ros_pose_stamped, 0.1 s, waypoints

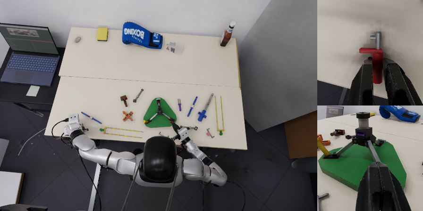R 238 -67 68, 78 62 -8, 63 -78 0, 0. L 186 464 13, 25 6 -97, 32 -95 2, 12. Camera -13 14 1079, 33 1 -94, 6 -100 1
right_pose: {position: {x: 0.2385, y: -0.0675, z: 0.0677}, orientation: {x: -0.693, y: -0.245, z: -0.640, w: 0.224}}
right_gripper: {position: 0.0000}
left_pose: {position: {x: 0.1855, y: 0.4640, z: 0.0132}, orientation: {x: -0.979, y: -0.160, z: -0.128, w: 0.012}}
left_gripper: {position: 0.0115}

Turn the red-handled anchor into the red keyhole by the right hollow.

right_pose: {position: {x: 0.2382, y: -0.0669, z: 0.0686}, orientation: {x: -0.694, y: -0.242, z: -0.639, w: 0.224}}
left_pose: {position: {x: 0.1807, y: 0.4701, z: 0.0155}, orientation: {x: -0.978, y: -0.165, z: -0.122, w: 0.024}}
left_gripper: {position: 0.0000}
